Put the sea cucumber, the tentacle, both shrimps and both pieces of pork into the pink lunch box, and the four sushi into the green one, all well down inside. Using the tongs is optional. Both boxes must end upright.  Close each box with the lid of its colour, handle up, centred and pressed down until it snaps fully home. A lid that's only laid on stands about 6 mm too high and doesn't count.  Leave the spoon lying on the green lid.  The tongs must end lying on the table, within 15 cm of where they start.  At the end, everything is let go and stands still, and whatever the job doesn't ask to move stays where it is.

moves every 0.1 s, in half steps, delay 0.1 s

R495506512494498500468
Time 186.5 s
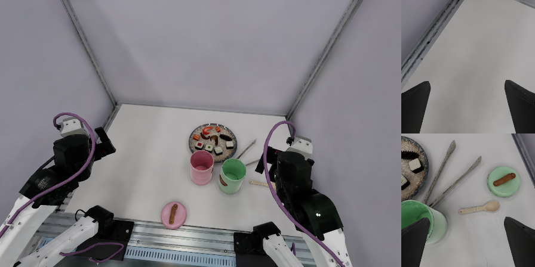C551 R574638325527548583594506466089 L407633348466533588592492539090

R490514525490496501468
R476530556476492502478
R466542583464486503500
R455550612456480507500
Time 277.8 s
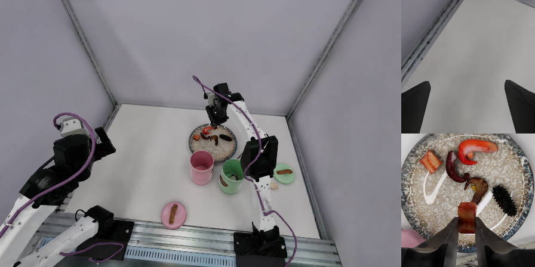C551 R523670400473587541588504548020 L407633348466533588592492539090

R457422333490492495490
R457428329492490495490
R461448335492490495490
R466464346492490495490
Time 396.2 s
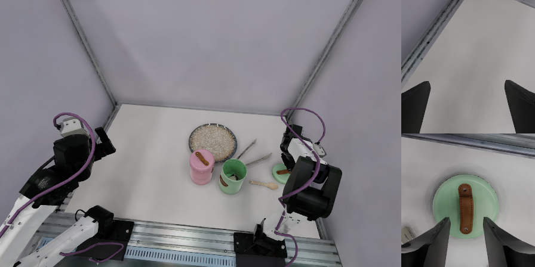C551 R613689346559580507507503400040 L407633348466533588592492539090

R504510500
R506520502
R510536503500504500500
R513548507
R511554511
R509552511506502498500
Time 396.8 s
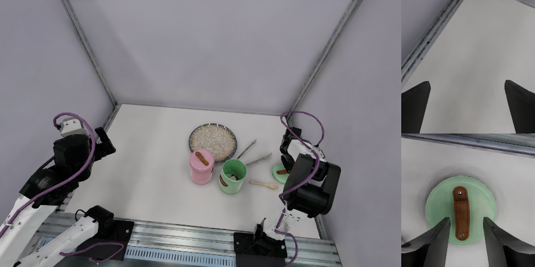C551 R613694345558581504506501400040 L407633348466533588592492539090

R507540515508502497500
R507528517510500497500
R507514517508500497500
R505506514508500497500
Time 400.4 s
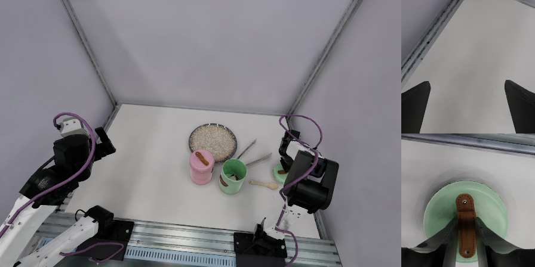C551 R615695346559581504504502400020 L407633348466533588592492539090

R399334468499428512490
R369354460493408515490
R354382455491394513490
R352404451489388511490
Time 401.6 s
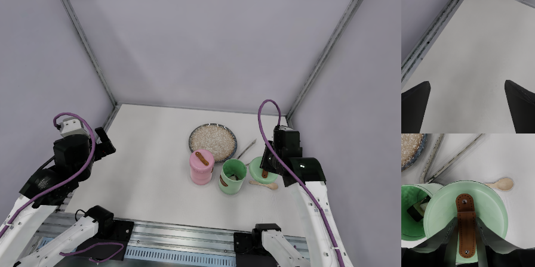C551 R569650332510576564597506478020 L407633348466533588592492539090

R387504469510412499490
R404506475508424501490
R425502486506442502490
R439496495508456503490
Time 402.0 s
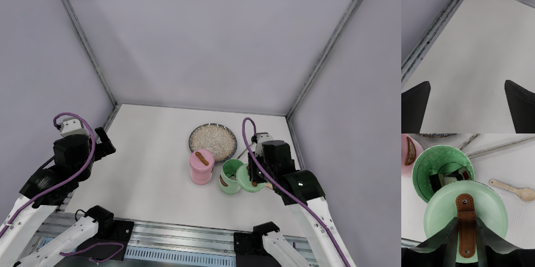C551 R555652327486575564599504517020 L407633348466533588592492539090

R456486501510468505490
R466484505511478507490
R473482508511482507490
R475480508511484507490
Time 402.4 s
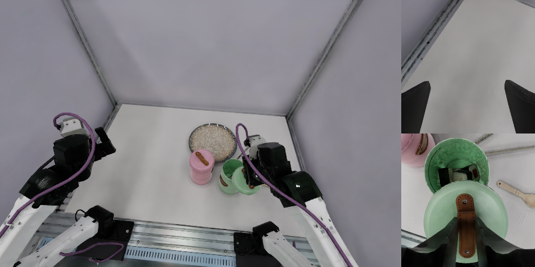C551 R552654326481576563596502526020 L407633348466533588592492539090

R475482508509484507490
R475482508509486507490
R475482508509486507490
R477482508509486507490
R475482508509486507490
R475482508509486509490
R475482508509486507490
R475482508509486509490
R477482508509486507490
R477482508509486507490
R477482508509486507490
R477482508509486507490
R477482508509488507490
R477482508509488507490
R477482508509488507490
R475482508509486509490
R474482506509486509490
R475482508509486509490
R477482508509488507490
R477482508509488507490
R477482508509488507490
R471486520509486509490
R466490533509488509490
R462496551509488509490
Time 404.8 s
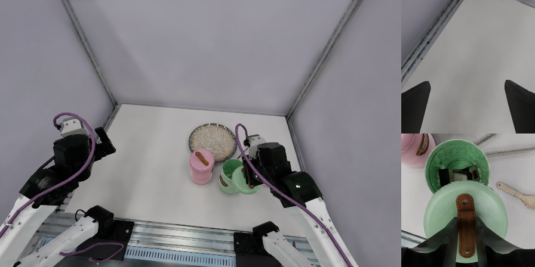C551 R551653327481575563596502527020 L407633348466533588592492539090

R459500565507488508490
R457504572509488507490
R457504572511488509490
R464502555513488509490
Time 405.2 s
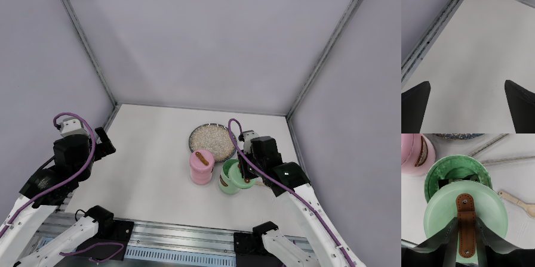C551 R549657334481577561596502527020 L407633348466533588592492539090

R471502538513488509490
R474492524513488509490
R477482518513488509490
R477478516513488509490
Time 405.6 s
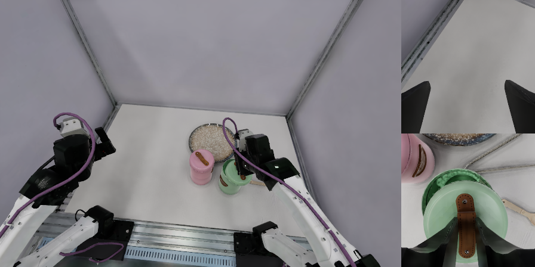C551 R547662338481578560596502528020 L407633348466533588592492539090

R479480514511490509490
R479480512511490509490
R481480510511490507490
R481480510511490509490
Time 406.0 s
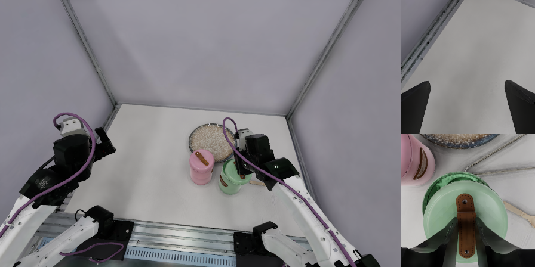C551 R547661339481577561596502528020 L407633348466533588592492539090

R481480510509490509490
R481480510509490509490
R479478510509488509490
R479478510509488507490
R479478510509488507490
R481478510509490507490
R481478510509490507490
R481478510509490507490
R481478510509490509490
R481478510509490509490
R481478510509490509490
R479478510509488507490
R479478510509488507490
R479478510509488507490
R481478510509490507490
R481478510509490507490
R483480509509490507490
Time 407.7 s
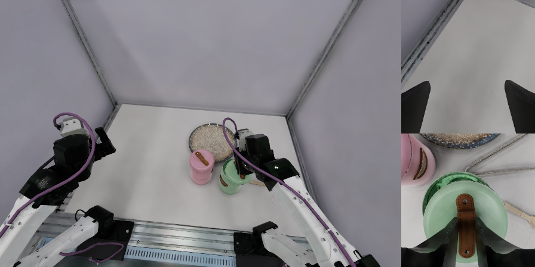C551 R547661339480577561596502528020 L407633348466533588592492539090

R485480509509492507490
R485480509509492507490
R485480509509492507490
R485480509508492505490
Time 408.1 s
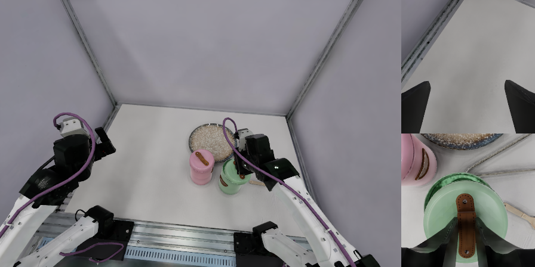C551 R546661339479576561596503529020 L407633348466533588592492539090

R487480509508492505490
R487480509508492505490
R487482509508494505490
R487480509508492505490
R487482509508492505490
R487482509508494505490
R487482507508494505490
R487482507508494505490
R487482507507494508490
R487482507507492508490
R487482507507492508490
R487482507506494506490
R487482507508494505490
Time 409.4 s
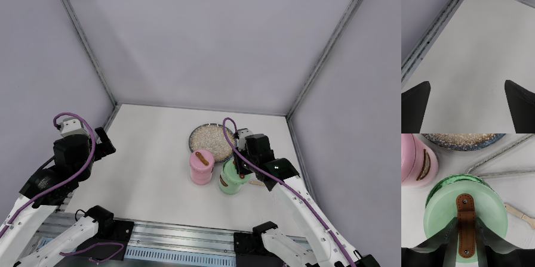C551 R546661339479576561595503530020 L407633348466533588592492539090

R487482507508494505490
R489482507506494506490
R489482507506494506490
R489482507506494506490
R487482507506494506490
R487482507506494506490
R489482507506494506490
R489482507506494506490
R489482507506494506490
R487482507506494506490
R487482507506494506490
R487482507506494506490
R489482507506494506490
R489482507506494506490
R485482509508494505490
R479482512511494507490
R481488512511494507490
R481496510510494505490
R484500505508494505490
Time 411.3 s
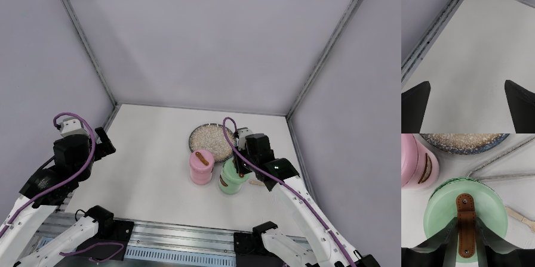C551 R545660340478575563595503530020 L407633348466533588592492539090

R484504505504496504490
R485504507504496504490
R485502507504496504490
R485506509502496504490
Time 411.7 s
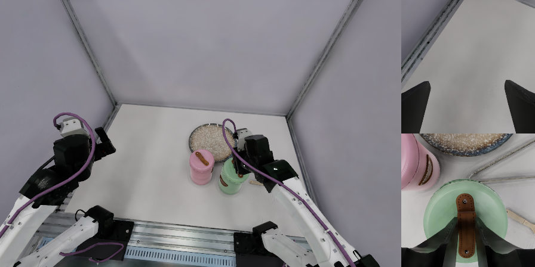C551 R545662340477574564595503531020 L407633348466533588592492539090

R485508511
R485512513
R485516513498496502490
R489516507496496500490
